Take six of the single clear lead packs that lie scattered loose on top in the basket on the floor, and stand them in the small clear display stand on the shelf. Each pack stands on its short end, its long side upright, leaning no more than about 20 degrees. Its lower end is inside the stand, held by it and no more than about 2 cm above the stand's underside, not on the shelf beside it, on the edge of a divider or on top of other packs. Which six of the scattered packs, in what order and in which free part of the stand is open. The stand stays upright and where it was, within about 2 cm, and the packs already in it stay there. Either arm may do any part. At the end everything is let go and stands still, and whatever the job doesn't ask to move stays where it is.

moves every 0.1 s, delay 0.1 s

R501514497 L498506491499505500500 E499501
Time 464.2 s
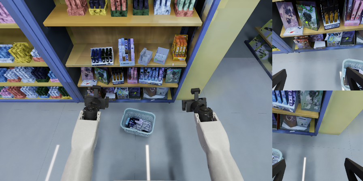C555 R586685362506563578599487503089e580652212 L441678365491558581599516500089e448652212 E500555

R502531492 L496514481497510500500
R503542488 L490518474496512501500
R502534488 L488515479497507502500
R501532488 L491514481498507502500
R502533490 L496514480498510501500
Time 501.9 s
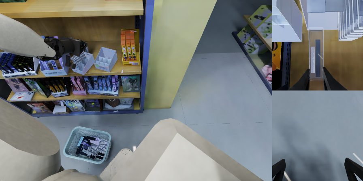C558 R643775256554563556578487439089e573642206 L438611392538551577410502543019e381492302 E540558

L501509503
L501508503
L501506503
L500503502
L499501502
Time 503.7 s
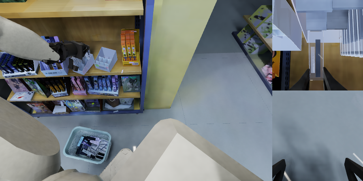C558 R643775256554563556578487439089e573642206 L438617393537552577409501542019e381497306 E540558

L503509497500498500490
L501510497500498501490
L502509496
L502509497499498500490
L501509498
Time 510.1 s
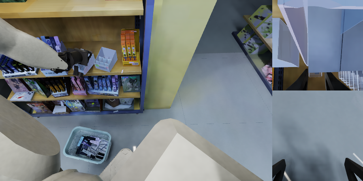C558 R643775256554563556578487439089e573642206 L439626391527552581405499533024e380503310 E540558

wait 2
L500497497
L498493494
L492483477
L483474462500501500500
L488480474
L495489495
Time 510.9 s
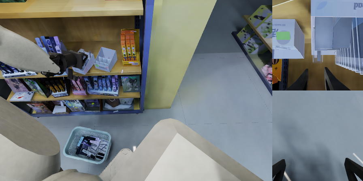C558 R643775256554563556578487439089e573642206 L435620381528553580406500534024e382496306 E540558

L501498503
L501502500
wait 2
L494501486501501500500
L487501473501502500500
L484503464499503500500
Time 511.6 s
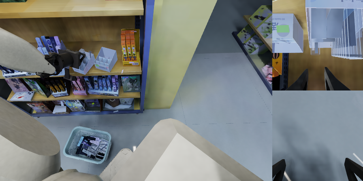C558 R643775255554563556578487439089e573642206 L434618378530551581406500535024e382492303 E540558

L489499479e494496483
L489501479e490499481
L489500475501502500500
L488503468
L490502479e492499482
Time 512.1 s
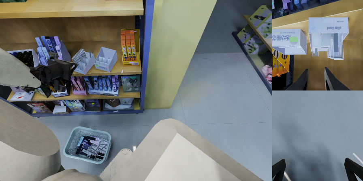C558 R643775256554563556578487439089e573642206 L427619363532552579407500538024e380489296 E540558

L491512482496498502500e488507485
L492519482495496502500e488513491
L493524478495495501500
L496518484496497501500
L499522486494495501500
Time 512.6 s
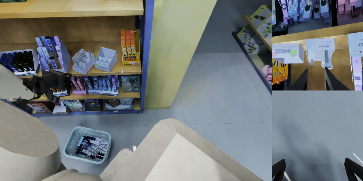C558 R643775256554563556578487439089e573642206 L421625354526557578406499533024e377491293 E540558

L498529485492490502500
L498528485492490502500
L506529483491490500500
L503529484491485501500
L504530484491483500500
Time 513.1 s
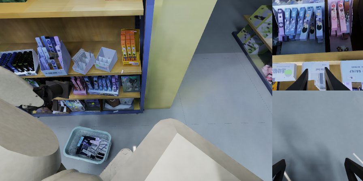C558 R643775256554563556578487439089e573642206 L419638347510568573401499514024e375500298 E540558

L511531484490484498500
L510530484490484498500
L508529486491484499500
L508529486492484498500
L509529487492484497500
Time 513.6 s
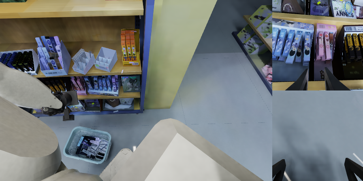C558 R643775256554563556578487439089e573642206 L421652338489580559402499483024e373514304 E540558

L507529487492484496500
L506529487492484496500
L506529487492483496500e504527514
L507528488492483496500e505526514
L505530485492484495500
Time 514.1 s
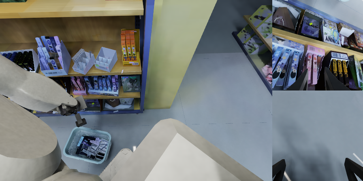C558 R643775256554563556578487439089e573642206 L423664332479588543410500456024e372527309 E540558

L501531482492483496500
L506528488494484494500
L508528489494484493500
L506528489494483493500
L505529488494483494500
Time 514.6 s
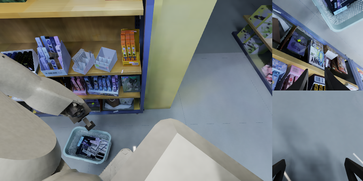C558 R643775256554563556578487439089e573642206 L426679323478595521431500428024e374539314 E540558

L506528488495484493500
L506529488496484492500e507517509
L504529487496483492500e507516509
L502533483495481491500e507518508
L497538474493479492500
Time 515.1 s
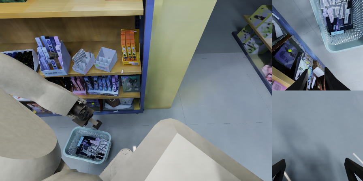C558 R643775256554563556578487439089e573642206 L430691320487599510454503411024e376547316 E540558

L497536474494481493500
L503530482497483492500
L505528487498484491500
L503529486498484491500
L500530482498483492500
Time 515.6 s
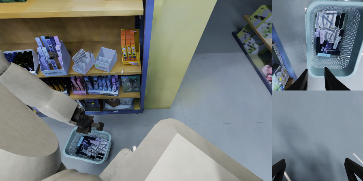C558 R643775256554563556578487439089e573642206 L432706311502600501486501401024e379556318 E540558

L501530481499483492500
L503530482500483491500
L502530482500484491500
L500530481500484492500
L501530482501483492500e499530487
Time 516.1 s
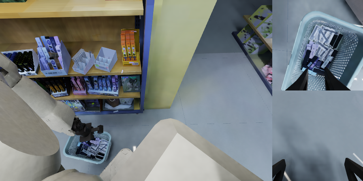C558 R643775256554563556578487439089e573642206 L434720304518598504518501402024e381567318 E540558

L502530481502483492500e499532484
L501536480503479491500e500539480
L496545477503476491500e502547477
L494537475501483494500e502538481
L497537477500487496500e505538482
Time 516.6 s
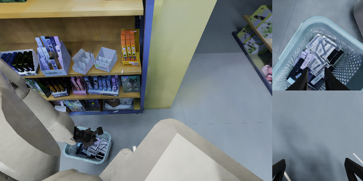C558 R643775256554563556578487439089e573642206 L436730303528595514541502409024e382578314 E540558

L498538486501488497500
L500537498502489498500
L501524499501493498500
L502520497501495499500
L499520495500495499500
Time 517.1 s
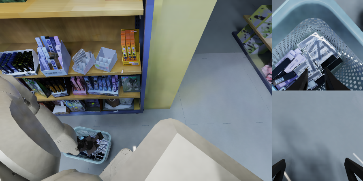C558 R643775256554563556578487439089e573642206 L435746297529593522558501419024e385594306 E540558

L496520499500495500500
L499516498500497500500
L501513498500498499500
L500511498500498499500
L498510499501497500500
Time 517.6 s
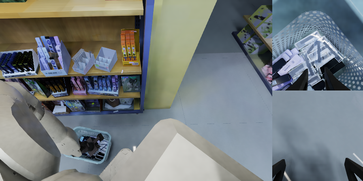C558 R643775256554563556578487439089e573642206 L435754297529593524564500423024e388601303 E540558

L498510499
L499510498500498500500
L499509499
L499506499
L499504499
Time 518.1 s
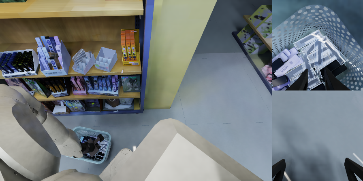C558 R643775256554563556578487439089e573642206 L435757297528593525566501425024e389604301 E540558

L499502499
L499502499
L498501499
L498501500
L498501500
hold
hold
hold
hold
hold
L500502499
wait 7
L500504501500499500507
L500507501500499500507
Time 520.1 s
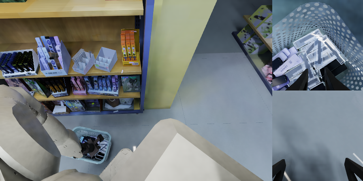C558 R643775256554563556578487439089e573642206 L435758296528593525566500425025e389605300 E540558

L500509500
L501510498
L502507499
L501507499
L501508500
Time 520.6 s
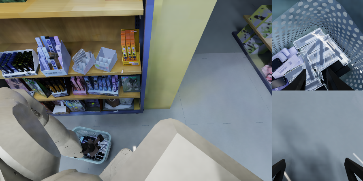C558 R643775256554563556578487439089e573642206 L434761297528593526567501426030e390607299 E540558

L501509500
L503509499
L503509499
L503509499
L502509500
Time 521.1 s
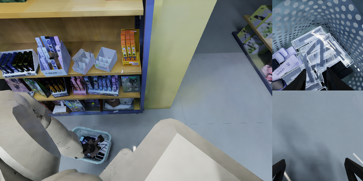C558 R643775256554563556578487439089e573642206 L434764297528593526567501426030e392609297 E540558

L503509499
L503509499
L504509498
L504509498
L504509498
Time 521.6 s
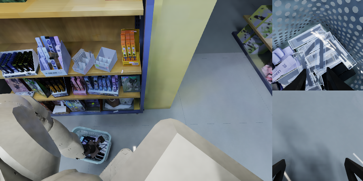C558 R643775256554563556578487439089e573642206 L434768296528593526567501426030e393612296 E540558

L504509499
L504510499
L504509498
L503509498
L503508499
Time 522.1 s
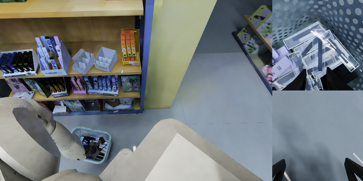C558 R643775256554563556578487439089e573642206 L434771295527593526567501426030e396615294 E540558

L503505500
L503503500
L502502501
L502502501
L502501500
L503501500
L502502501
L501502501
L502501500
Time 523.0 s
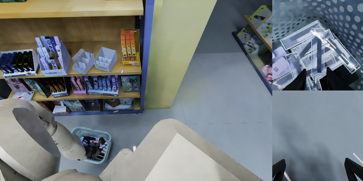C558 R643775256554563556578487439089e573642206 L435773295528593525567500426030e397617293 E540558

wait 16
L501504501
L502506502
L502506501
L502506499
L501506499
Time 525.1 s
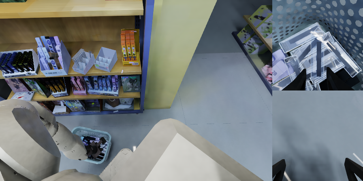C558 R643775256554563556578487439089e573642206 L436774296528593526567501426030e398618292 E540558

L500506500
L500505500
L500506500
L500505500
L501503500
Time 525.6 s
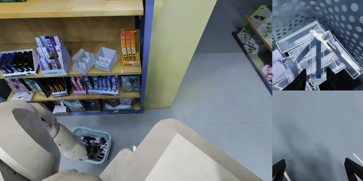C558 R643775256554563556578487439089e573642206 L435776295528593525567501426030e399619292 E540558

hold
hold
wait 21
L499501500500499500479
L500502500500499500479
L499501500500500500490
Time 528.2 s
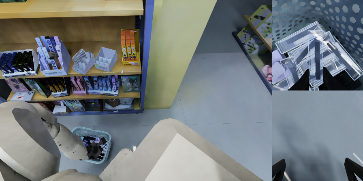C558 R643775256554563556578487439089e573642206 L436776296528593526567500426020e399619291 E540558

L499501499500500500490
L499501499500500500490
L497500498
L495498498
L496493497
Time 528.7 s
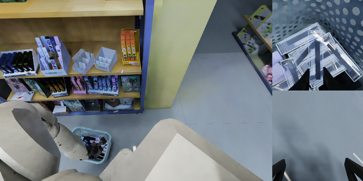C558 R643775256554563556578487439089e573642206 L436776296528592526568500426019e398619292 E540558

L495490497
L492479501
L491471505
L490457505
L489450505
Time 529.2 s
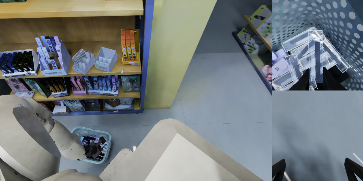C558 R643775256554563556578487439089e573642206 L437766295529592526568499427019e393612296 E540558

L490465501
L491487501
L495501499
L502502495
L501502496
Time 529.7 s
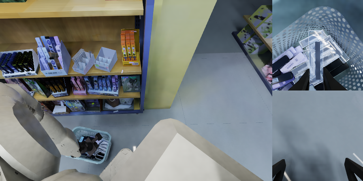C558 R643775256554563556578487439089e573642206 L433755298528592527568501426019e387601301 E540558

L499501497e497501496
L499501497e497501496
L498502496
L499502498
L502501501
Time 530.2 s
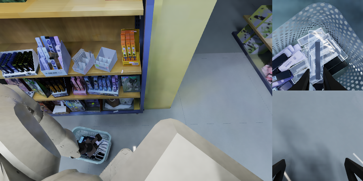C558 R643775256554563556578487439089e573642206 L432755296528592526568501426019e387601300 E540558

L502501501
hold
hold
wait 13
L499481500499507501490
L500479500499508501490
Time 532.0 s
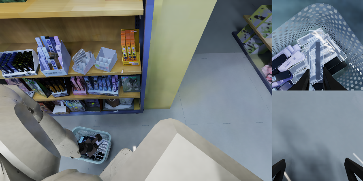C558 R643775256554563556578487439089e573642206 L434754295528593525566500425019e386600301 E540558

L496466505499512502490
L492476510501509503490
L497468512499511502490
L495464511498515505490
L498461513497519506490
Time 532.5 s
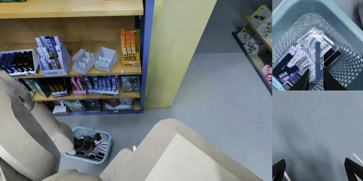C558 R643775256554563556578487439089e573642206 L433740294529594516550499413019e382588307 E540558

L493465523499518508490
L492468525499517509490
L495468520498517508490
L495469520499517508490
L494470521500518509490
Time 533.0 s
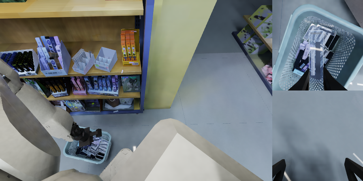C558 R643775256554563556578487439089e573642206 L432724300520598504522499402019e380571315 E540558

L495469522501518509490
L497469522502517508490
L496469521502517508490
L494469519502517509490
L494469519503517509490
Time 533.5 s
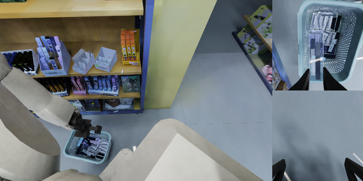C558 R643775256554563556578487439089e573642206 L429708308502600500485500401019e378556318 E540558

L495469520503517508490
L495470519503517508490
L494470519504517508490
L494469518505517508490
L494469517505517508490
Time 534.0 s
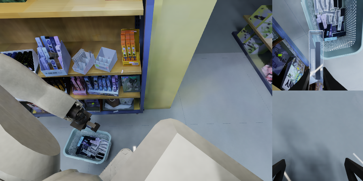C558 R643775256554563556578487439089e573642206 L427692316489599507454501411019e377545318 E540558

L494470517506517508490
L493470515506517507490
L492470513506517507490e506471504
L491470514506517507490e508469505
L489468514507519508490e509467504
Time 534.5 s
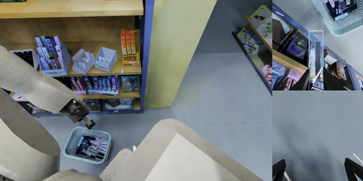C558 R643775256554563556578487439089e573642206 L426679324482596520432503427019e378534318 E540558

L486467511507519509490
L488469513507517507490
L492470515507517505490
L491469515508517505490
L491469515508518505490
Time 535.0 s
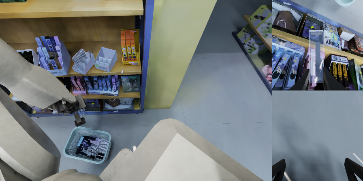C558 R643775256554563556578487439089e573642206 L423662332483589541410503457019e383516319 E540558

L492469515509518504490
L492469516509517504490
L492469516509517503490e510467490
L491469515509517503490e507468486
L494468518510517501490
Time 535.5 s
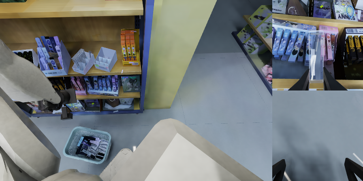C558 R643775256554563556578487439089e573642206 L420647339495581558401502489019e389499318 E540558

L498467520510518500490
L493467518510517501490
L492468518510516500490e500474474
L496464524511516499490e493475466
L503457532513517497490e491475460
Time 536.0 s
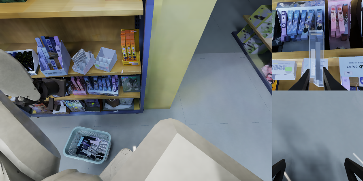C558 R643775256554563556578487439089e573642206 L419631346515571569402502520019e393485311 E540558

L512450540514517496490e492476459
L510448545514513497490
L505469528509506498490
L500489511504501500490e496499489
L498502499e495503495
